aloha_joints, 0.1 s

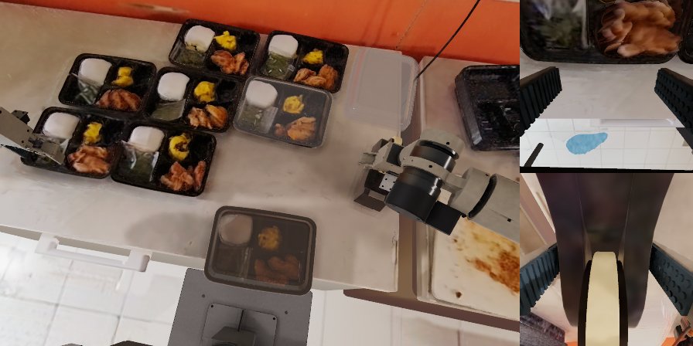R joints 4 80 -11 -78 -99 -79 83, 506 -290 57, 25 -6 -97, 23 97 0, 66. L joints -142 -63 125 -115 -66 132 -62, 384 451 128, 1 -1 -100, -1 -100 1, 76. Camera 192 -61 764, 35 7 -94, 17 -98 -1
[-2.473, -1.099, 2.176, -2.014, -1.160, 2.305, -1.079, 1.00, 0.075, 1.399, -0.192, -1.355, -1.726, -1.376, 1.445, 0.87]

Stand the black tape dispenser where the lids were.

[-2.473, -1.099, 2.176, -2.014, -1.160, 2.305, -1.079, 1.00, 0.064, 1.407, -0.174, -1.283, -1.716, -1.363, 1.329, 0.53]
